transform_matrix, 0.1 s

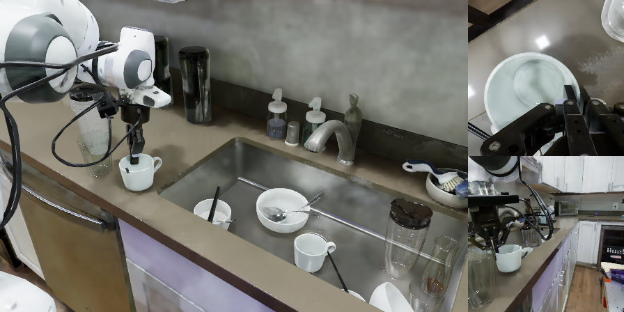R 503 275 60, -20 2 -98, 48 87 -8, 8. Camera -41 -471 623, 68 50 -53, 60 -80 0
matrix: -0.855 0.481 -0.196 0.503 0.487 0.873 0.019 0.275 0.180 -0.080 -0.980 0.060; gripper: 0.008

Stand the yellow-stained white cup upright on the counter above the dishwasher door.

matrix: -0.848 0.486 -0.209 0.494 0.489 0.871 0.042 0.281 0.203 -0.066 -0.977 0.056; gripper: 0.000
